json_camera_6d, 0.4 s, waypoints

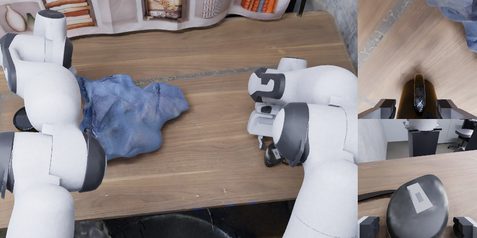R 312 90 1209, -11 95 29, -99 -13 6, 78. L -413 -78 1192, -26 72 64, 78 55 -30, 42. Camera 1127, 0 -47 -88
{"right": {"position": [0.312, 0.090, 1.209], "rotation": [-0.096, 0.279, -0.955, -0.989, -0.133, 0.061], "gripper": 0.078}, "left": {"position": [-0.413, -0.078, 1.192], "rotation": [0.570, -0.424, 0.704, 0.780, 0.549, -0.301], "gripper": 0.042}}

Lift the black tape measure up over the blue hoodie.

{"right": {"position": [0.310, 0.094, 1.204], "rotation": [-0.108, 0.281, -0.954, -0.988, -0.138, 0.071], "gripper": 0.078}, "left": {"position": [-0.411, -0.089, 1.171], "rotation": [0.568, -0.428, 0.703, 0.783, 0.546, -0.300], "gripper": 0.043}}
